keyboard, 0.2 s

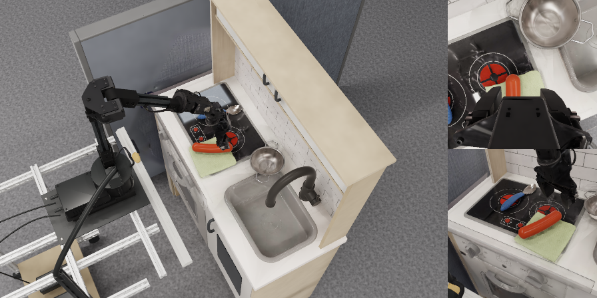R 1 1178 716, 28 96 -2, 10 -5 -99, 50. Camera 1336, 0 87 50, 100 0 0

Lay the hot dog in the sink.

> a44 f7 w2 i3 e7 l9 x4
